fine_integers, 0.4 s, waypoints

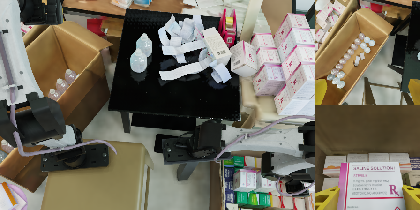R -100 -605 -178, -14 -76 -64, -99 15 3, 60. L 279 231 321, 48 1 -88, 0 -100 -1, 94. Camera -248 -9 895, 42 -7 -91, -9 -100 4
-10007,-60499,-17831,15582,-17800,6935,5959,27950,23136,32050,-30355,0,-7814,9400

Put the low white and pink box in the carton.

-9681,-59585,-20075,15763,-18023,6771,5299,27954,23136,32058,-30353,-1,-7819,9400
